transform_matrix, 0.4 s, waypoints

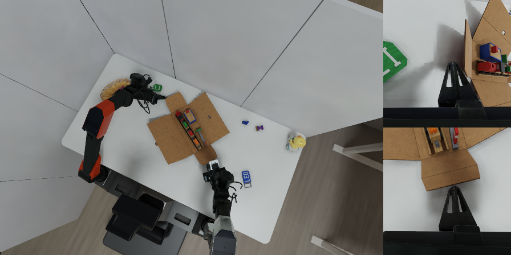R 292 -207 48, 56 45 -70, 63 -78 0, 0. L 519 164 34, 40 -72 -57, -42 -69 59, 0. Camera 224 -130 1103, 19 8 -98, 41 -91 0
right matrix: 0.539 0.628 0.561 0.292 0.439 -0.778 0.449 -0.207 0.719 0.004 -0.695 0.048; gripper: 0.000
left matrix: 0.816 -0.419 0.398 0.519 -0.003 -0.692 -0.722 0.164 0.578 0.588 -0.566 0.034; gripper: 0.000

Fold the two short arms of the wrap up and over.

right matrix: 0.546 0.633 0.549 0.309 0.443 -0.774 0.453 -0.183 0.712 -0.004 -0.702 0.058
left matrix: 0.817 -0.417 0.399 0.509 -0.005 -0.697 -0.717 0.138 0.577 0.584 -0.571 0.054
